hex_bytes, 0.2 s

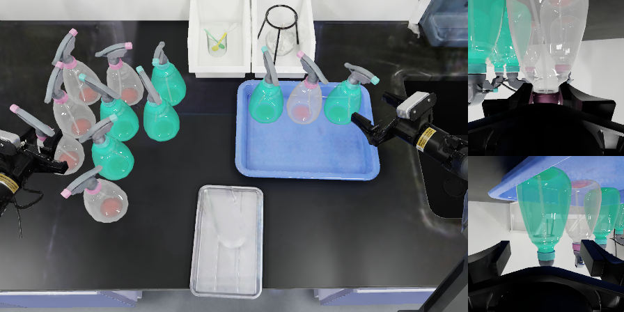R 324 744 485, -60 30 74, -78 -3 -62, 86. L -380 694 388, 24 28 93, -97 -1 26, 31. Camera 860, 1 90 44, 100 -1 0

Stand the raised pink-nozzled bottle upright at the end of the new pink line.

7E57F28E88197C87E000085A7F981E800800800FFF
